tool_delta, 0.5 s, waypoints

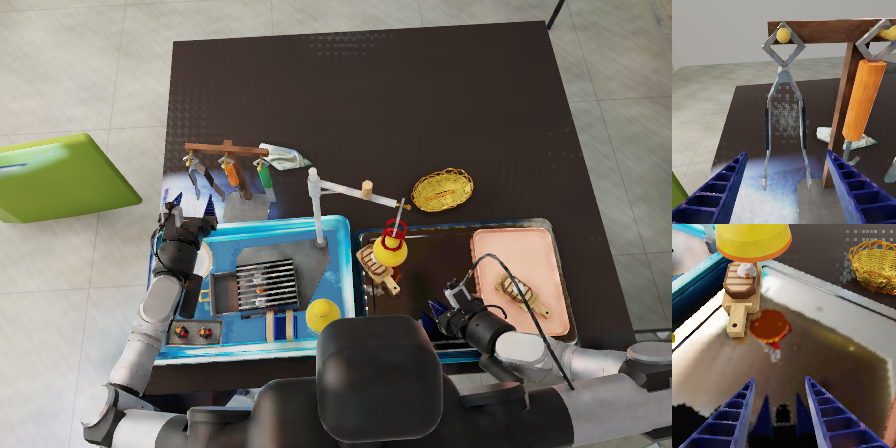R 245 1256 321, -47 61 63, 80 -1 60, 47. L -365 1144 552, 8 15 99, 100 0 -8, 73. Camera 1356, -1 92 38, 100 1 0

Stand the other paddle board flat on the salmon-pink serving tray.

R533438563496503504499 L500500500500500500501
